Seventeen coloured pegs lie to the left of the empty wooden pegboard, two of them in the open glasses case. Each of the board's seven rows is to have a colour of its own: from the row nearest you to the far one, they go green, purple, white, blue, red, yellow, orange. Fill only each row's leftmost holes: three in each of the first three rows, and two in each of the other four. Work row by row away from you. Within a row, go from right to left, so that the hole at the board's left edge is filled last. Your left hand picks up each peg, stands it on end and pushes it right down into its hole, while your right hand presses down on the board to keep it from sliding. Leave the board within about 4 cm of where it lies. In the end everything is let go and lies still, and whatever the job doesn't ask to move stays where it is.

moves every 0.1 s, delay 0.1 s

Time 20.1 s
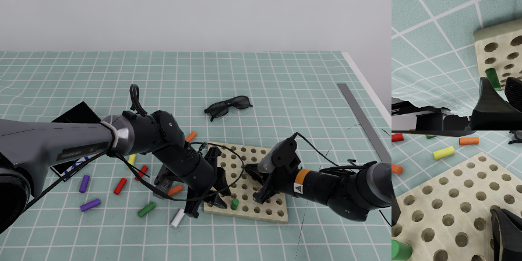C551 R532635328438555556567500574000 L515628305555582487539489591021

R501504497 L489494501524514504509
R502504497 L489494501524515505505
R502504497 L489494502524515505500
R502504497 L489494501523516505500
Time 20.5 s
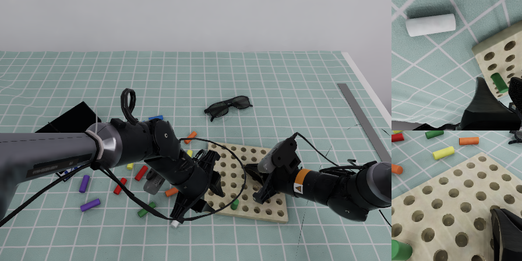C551 R532635328438555556567500574000 L510627304548588497554473579029

R501504497 L488494501523516504500
R502504497 L488494501523516504500
R502504497 L488493502523516504500
R501504497 L489493502523517504500
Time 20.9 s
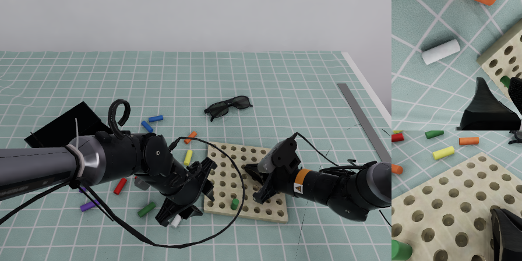C551 R532635328438555556567500574000 L505627303543590508568462562029

R501504497 L488493502523518505500
R502504497 L488493502522518505500
R502504497 L488493502522518505500
R501504497 L489493502522518504500
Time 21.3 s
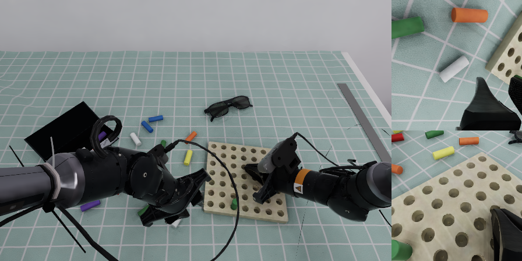C551 R532635328438555556567500574000 L499627301539590518581457540029

R502504497 L489493502522519504500
R502504497 L489493502522519504500
R501504497 L489492502522519504500
R501504497 L490492502521519504500
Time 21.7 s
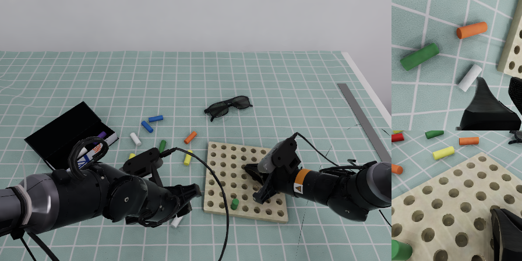C551 R532635328438555556567500574000 L492627300537588528589458515029

R502504497 L490492502521519504500
R501504497 L490493502521520505500
R502504497 L489493502521520505500
R502504497 L488492502521519505500
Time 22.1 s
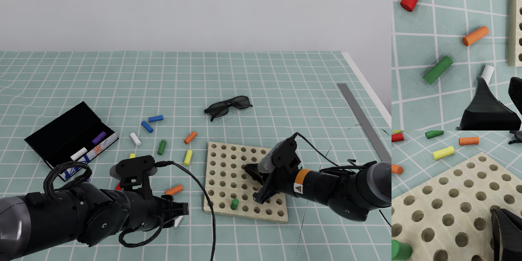C551 R532635328438555556567500574000 L487628299537585536593465488029

R501504497 L487492502521519504500
R502504497 L487492503521519504500
R501504497 L487493503521519504500
R502504497 L487493502521519505500
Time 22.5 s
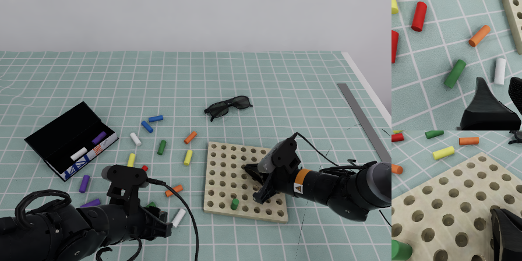C551 R532635328438555556567500574000 L480628297539581544590476464029

R502504497 L487493501521519505500
R501504497 L486493501521519505500
R501504497 L486493502520518505500
R502504497 L493493502515514503500
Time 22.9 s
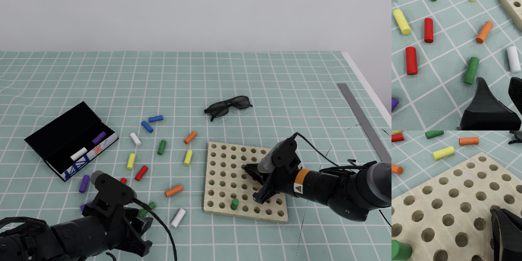C551 R532635328438555556567500574000 L473629296541576551583493445029

R502504497 L496493502514513503500
R501504497 L496494503513511502500
R501504497 L495494503513511502500
R502504497 L498494502511509501500
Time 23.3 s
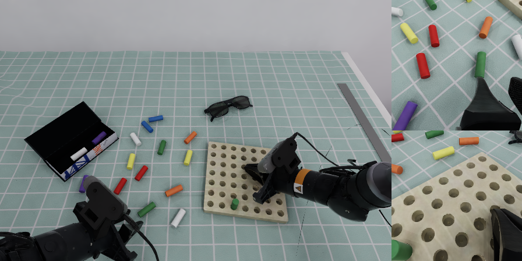C551 R532635328438555556567500574000 L469630296543573554576504435029

R502504497 L500495502510510502500
R502504497 L500496503509510502500
R501504497 L500497504509510502500
R501504497 L500499502508511503500
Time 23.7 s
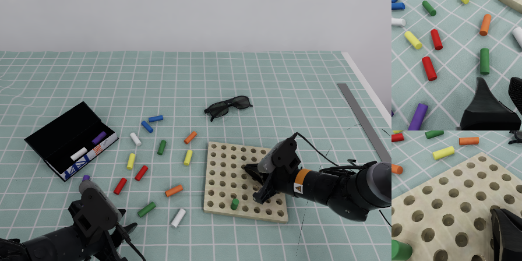C551 R532635328438555556567500574000 L467630296544570556569513429029

R502504497 L502499502506509502500
R502504497 L503498502504506500500
R502504497 L505496502503504498500
R501504497 L505496502502502498500
